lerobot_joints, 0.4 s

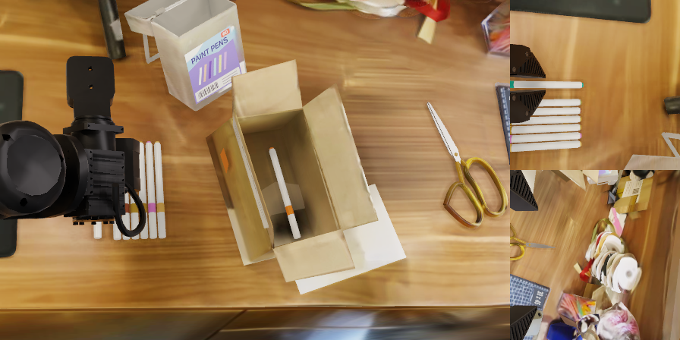R joints 12 -34 -55 -145 7 81 84, 374 -461 270, 76 27 -59, 35 -93 3, 108. L joints -95 51 -117 -112 144 15 59, 443 162 23, 23 1 -97, 1 -100 -1, 15. Camera 146 193 863, 34 -26 -90, -10 -96 25
{"right_j1.pos": 12.2, "right_j2.pos": -34.1, "right_j3.pos": -54.6, "right_j4.pos": -144.6, "right_j5.pos": 6.5, "right_j6.pos": 81.5, "right_j7.pos": 83.9, "right_grip.pos": 100, "left_j1.pos": -94.7, "left_j2.pos": 51.1, "left_j3.pos": -117.3, "left_j4.pos": -112.1, "left_j5.pos": 144.3, "left_j6.pos": 15.4, "left_j7.pos": 58.8, "left_grip.pos": 14}

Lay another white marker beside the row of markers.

{"right_j1.pos": 12.2, "right_j2.pos": -34.1, "right_j3.pos": -54.6, "right_j4.pos": -144.6, "right_j5.pos": 6.5, "right_j6.pos": 81.5, "right_j7.pos": 83.9, "right_grip.pos": 100, "left_j1.pos": -98.6, "left_j2.pos": 48.0, "left_j3.pos": -110.7, "left_j4.pos": -122.7, "left_j5.pos": 153.2, "left_j6.pos": 5.7, "left_j7.pos": 73.1, "left_grip.pos": 13}
